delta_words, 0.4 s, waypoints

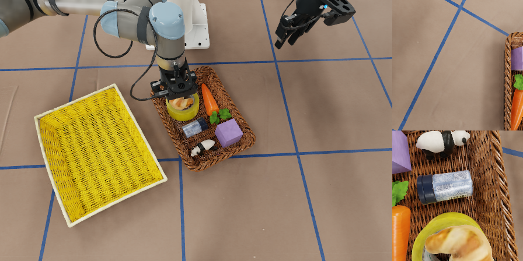R -50 700 451, 0 100 0, -95 0 -32, 45. L 281 564 559, -21 97 -11, -84 -24 -49, 56. Camera 803, 2 90 43, 100 -3 0

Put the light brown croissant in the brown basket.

R right 13 down 2 away 6 ccw 2 close 40 L up 1 close 1
